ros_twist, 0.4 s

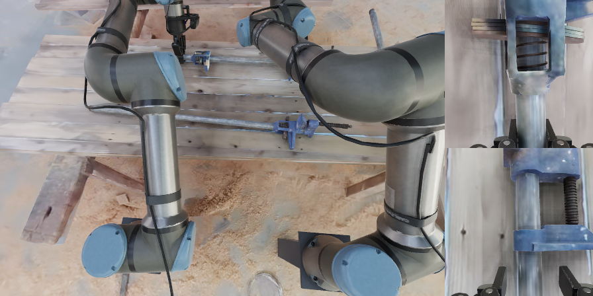R 763 -180 35, -1 -26 -97, -100 1 1, 56. L 761 266 28, -43 -3 -90, -90 1 43, 26. Camera 67 -1 758, 36 7 -93, 8 -100 -4

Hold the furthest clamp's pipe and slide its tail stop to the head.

right_twist: {linear: {x: 0.000, y: 0.048, z: 0.153}, angular: {x: 0.00, y: 0.01, z: 0.00}}
right_gripper: {position: 0.064}
left_twist: {linear: {x: 0.000, y: 0.000, z: -0.001}, angular: {x: 0.00, y: 0.00, z: 0.00}}
left_gripper: {position: 0.000}
